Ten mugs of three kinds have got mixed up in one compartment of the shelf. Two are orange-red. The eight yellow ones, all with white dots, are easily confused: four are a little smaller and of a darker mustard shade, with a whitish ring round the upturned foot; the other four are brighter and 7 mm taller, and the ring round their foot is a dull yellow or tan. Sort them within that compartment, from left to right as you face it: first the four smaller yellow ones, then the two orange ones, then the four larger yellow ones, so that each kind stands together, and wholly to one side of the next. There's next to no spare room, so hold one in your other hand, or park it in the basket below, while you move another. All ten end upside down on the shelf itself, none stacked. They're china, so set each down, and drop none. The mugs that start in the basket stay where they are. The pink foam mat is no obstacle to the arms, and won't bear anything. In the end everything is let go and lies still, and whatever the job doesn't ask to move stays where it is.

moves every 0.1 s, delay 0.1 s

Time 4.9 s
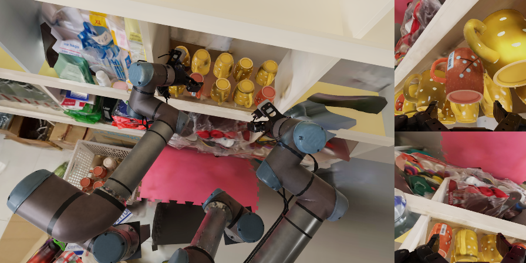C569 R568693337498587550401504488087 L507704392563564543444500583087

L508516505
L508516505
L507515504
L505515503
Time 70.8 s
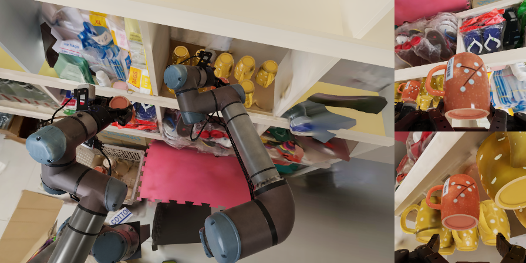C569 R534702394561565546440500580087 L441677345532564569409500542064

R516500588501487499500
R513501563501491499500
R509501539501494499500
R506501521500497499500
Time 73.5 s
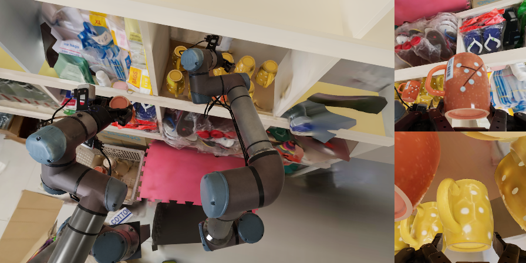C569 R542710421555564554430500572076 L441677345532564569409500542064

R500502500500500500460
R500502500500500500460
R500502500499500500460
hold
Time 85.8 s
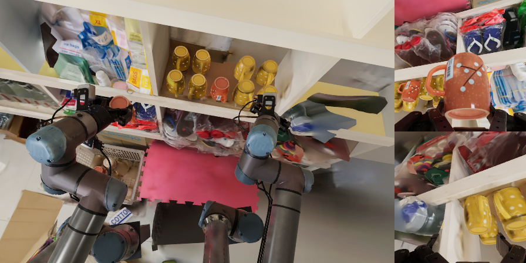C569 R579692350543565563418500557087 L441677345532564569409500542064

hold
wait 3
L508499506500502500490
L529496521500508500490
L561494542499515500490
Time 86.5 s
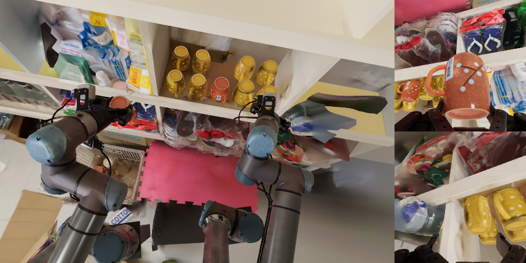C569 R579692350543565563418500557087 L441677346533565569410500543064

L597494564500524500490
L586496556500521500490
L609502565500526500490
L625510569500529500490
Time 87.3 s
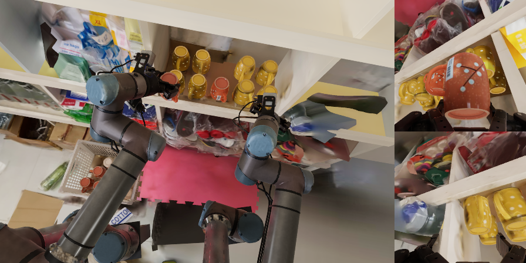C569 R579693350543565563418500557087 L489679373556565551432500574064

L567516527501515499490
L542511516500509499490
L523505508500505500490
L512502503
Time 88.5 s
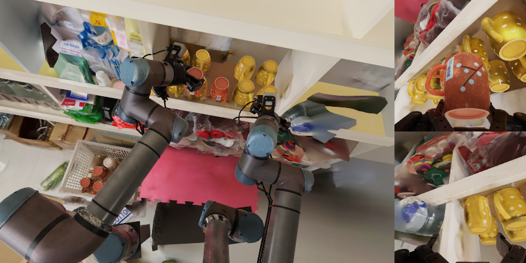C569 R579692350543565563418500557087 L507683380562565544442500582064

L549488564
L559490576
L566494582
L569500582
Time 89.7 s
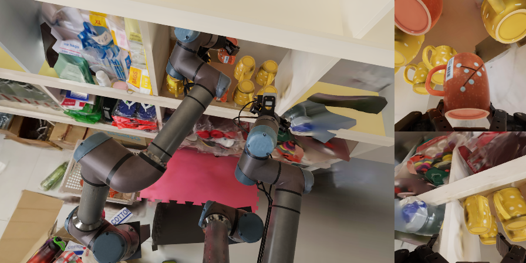C569 R579692350543565563418500557087 L543683420563565544443500582064

L500501502
hold
hold
hold
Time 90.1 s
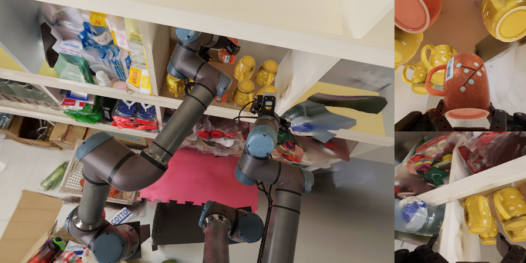C569 R579692350543565563418500557087 L543683420562565544442500582064

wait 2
L500506500
L500511499
L500515499
L499518499
L499519499
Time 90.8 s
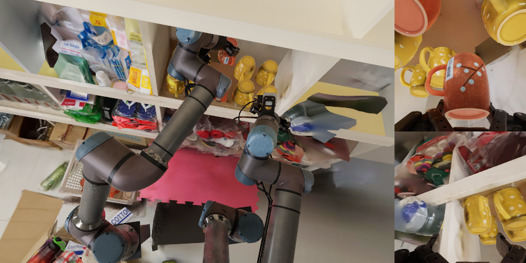C569 R579692350543565563418500557087 L543686421562565544442500582064

L500520499
L500521499
L500521499
L500521499
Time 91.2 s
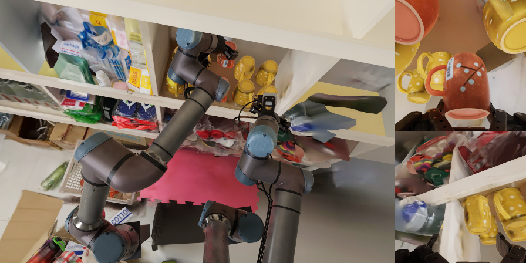C569 R579692350543565563418500557087 L543692421562565544442500582064

L500521499
L500521499
L500521499
L500521500
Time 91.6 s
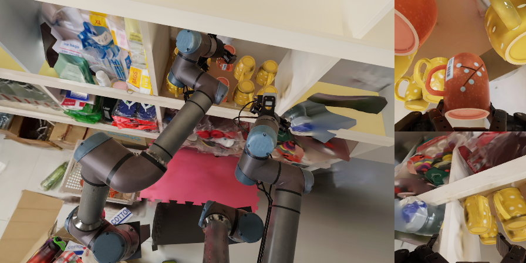C569 R579692350543565563418500557087 L543698420562565544442500582064

L500521500
L500521500
L500522500
L500523500
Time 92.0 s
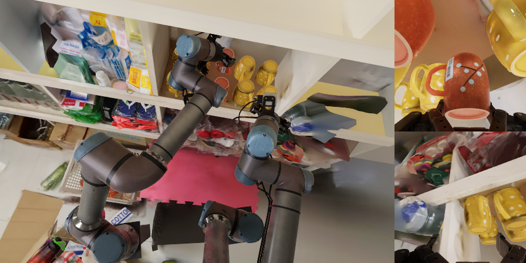C569 R579692350543565563418500557087 L543703420562565544442500582064

L500524500
L500522500
L500520500
L500515500
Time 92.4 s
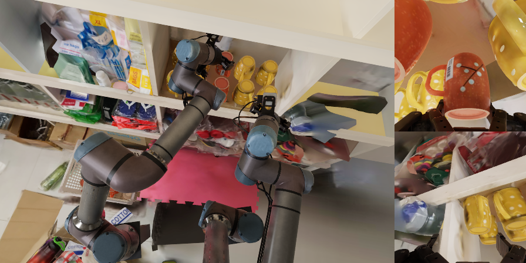C569 R579692350543565563418500557087 L543709420562565544442500582064

L500511500
L500507500500500500524
L500505500500500500524
L500503500500500500524
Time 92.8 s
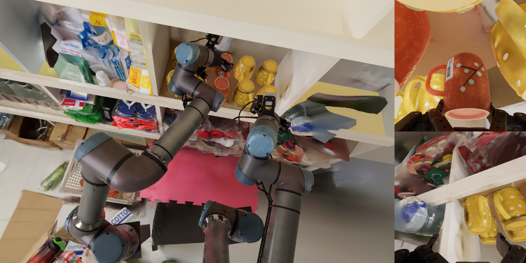C569 R579692350543565563418500557087 L543711420562565544442500582064

L500502501500500500524
L500501501500500500524
L500501500500500500508
hold
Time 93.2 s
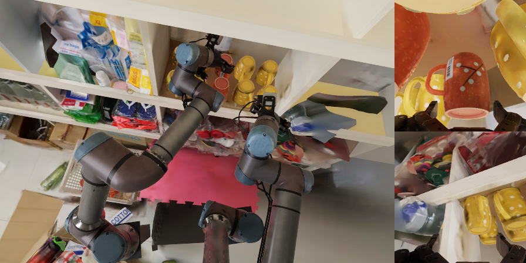C569 R579692350543565563418500557087 L543711420562565544442500582088

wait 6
L498494499
L496488497
L491474493
L486461490
L485453477
L486449464
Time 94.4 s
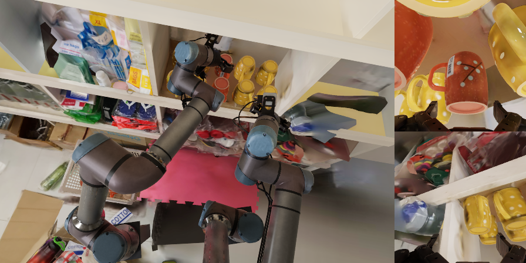C569 R579692350543565563418500557087 L541707419562565544442500581088

L488449452
L490450443
L490451440
L490451438
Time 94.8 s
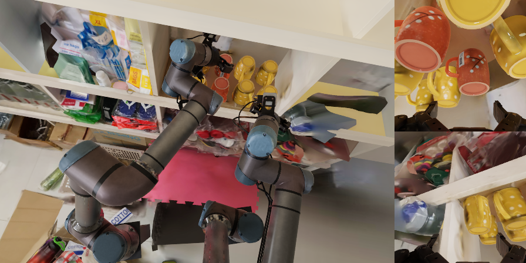C569 R579692350543565563418500557087 L538695409562565544442500582088

L493463453
L495474467
L497485481
L498492490
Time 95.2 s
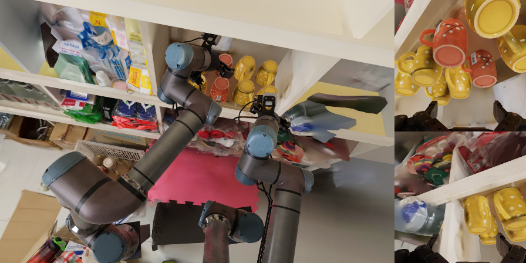C569 R579692350543565563418500557087 L536686397562565544442500582088

L499495495
L500497497
L500498498
hold
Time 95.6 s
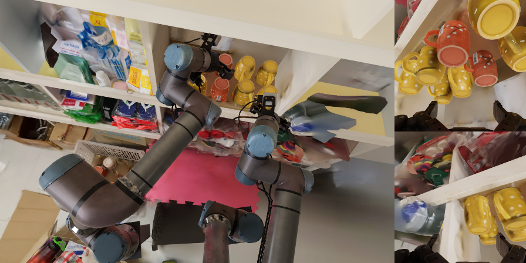C569 R579692350543565563418500557087 L536685396562565544442500582088

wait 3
L500499492
L500496470
L497494440
L492494411
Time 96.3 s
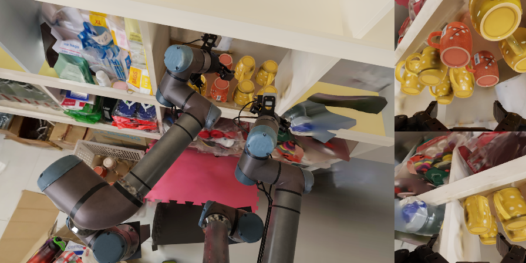C569 R579692350543565563418500557087 L536684393562565544442500582088

L486498393
L481503392
L481506410
L485506438
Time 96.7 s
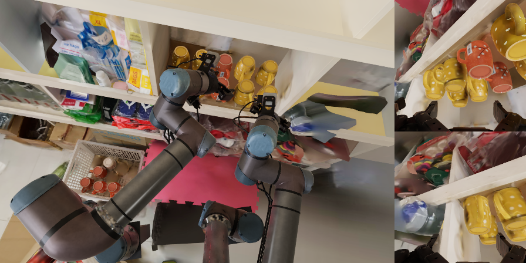C569 R579692350543565563418500557087 L532683367562565544442500582088

L490504463
L495502481
L498501491
L499500496
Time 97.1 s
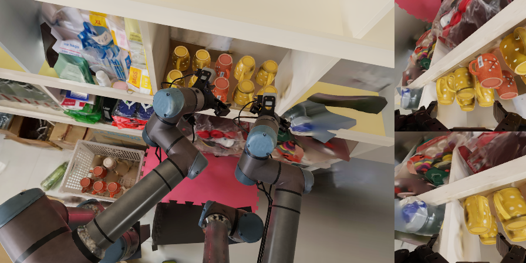C569 R579692350543565563418500557087 L529684358562565544442500582088

hold
hold
hold
hold
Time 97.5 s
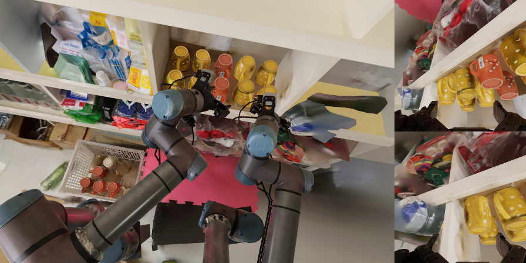C569 R579692350543565563418500557087 L529684357562565544442500582088

hold
hold
hold
hold
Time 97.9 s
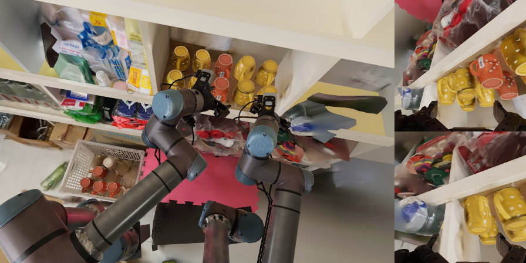C569 R579692350543565563418500557087 L529684357562564544442500582088

hold
hold
hold
hold
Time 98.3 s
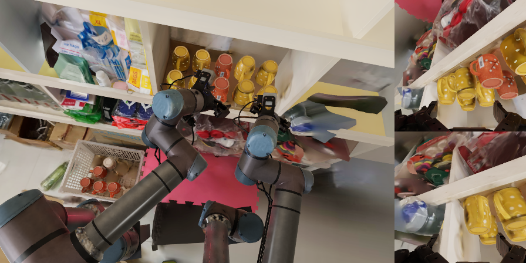C569 R579692350543565563418500557087 L529684357562564544442500582088

hold
hold
hold
hold
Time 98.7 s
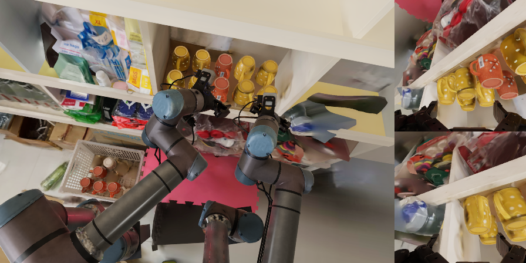C569 R579692350543565563418500557087 L529684357562564544442500582088

done
